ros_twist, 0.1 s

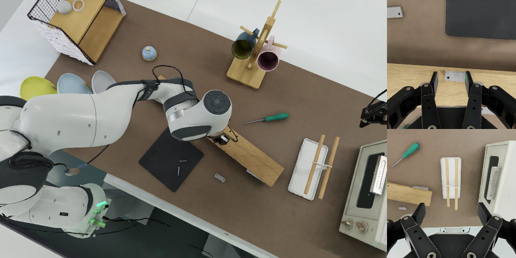R 565 -369 381, -5 -5 -100, 0 -100 5, 88. L 437 34 85, -3 -4 -100, 20 98 -4, 46. Camera 228 16 979, 23 10 -97, 41 -91 0

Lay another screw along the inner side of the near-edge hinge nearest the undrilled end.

right_twist: {linear: {x: 0.000, y: 0.000, z: 0.000}, angular: {x: 0.00, y: 0.00, z: 0.00}}
right_gripper: {position: 0.088}
left_twist: {linear: {x: -0.135, y: 0.038, z: 0.006}, angular: {x: -0.03, y: 0.03, z: 0.36}}
left_gripper: {position: 0.022}
